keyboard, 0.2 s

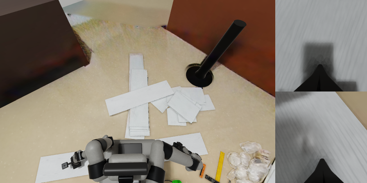R 368 1310 114, -65 71 27, 38 -1 93, 0. L -557 1311 -35, -52 82 -24, -43 0 91, 0. Camera 1331, 2 87 49, 100 -2 0

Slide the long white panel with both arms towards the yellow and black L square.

R> d7 f1 e1 l1 L> d7 q1 l1
